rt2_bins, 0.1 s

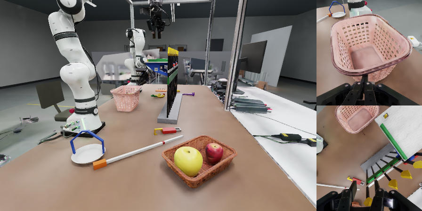R 395 -264 574, 3 4 -100, 63 78 5, 40. L 152 70 171, -30 -71 -64, -92 40 -1, 0. Camera 556 -1301 454, -14 94 -32, 99 14 0

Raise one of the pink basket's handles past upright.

0 128 128 128 128 128 128 139 128 127 132 128 128 128 255
